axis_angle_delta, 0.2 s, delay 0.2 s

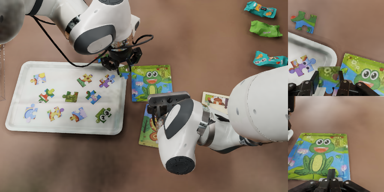R 392 -55 19, 77 9 -63, 11 -99 0, 0. L 485 91 59, 1 -1 -100, 36 -93 1, 39. Camera 8 -14 861, 42 3 -91, 4 -100 -1

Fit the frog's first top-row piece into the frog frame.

right position: -0.3 -0.3 -1.8; rotation: -0.35 0.90 -0.27 1.1
left position: 1.2 -5.1 -2.1; rotation: 0.03 0.06 -1.00 16.2; gripper: 0.0
